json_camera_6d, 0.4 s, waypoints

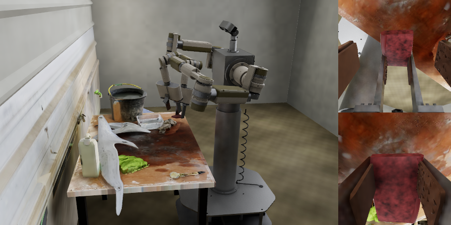R 63 17 1799, -12 97 22, 75 23 -61, 33. L 27 -20 1739, 21 81 55, -76 -22 61, 71. Camera 835, 0 -94 -34
{"right": {"position": [0.063, 0.017, 1.799], "rotation": [0.645, -0.091, 0.759, 0.755, 0.229, -0.615], "gripper": 0.033}, "left": {"position": [0.027, -0.020, 1.739], "rotation": [-0.617, 0.550, -0.563, -0.758, -0.222, 0.613], "gripper": 0.071}}

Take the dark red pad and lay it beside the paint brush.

{"right": {"position": [0.064, 0.017, 1.802], "rotation": [0.647, -0.096, 0.756, 0.754, 0.230, -0.616], "gripper": 0.000}, "left": {"position": [0.038, 0.023, 1.766], "rotation": [-0.620, 0.547, -0.563, -0.755, -0.221, 0.618], "gripper": 0.072}}
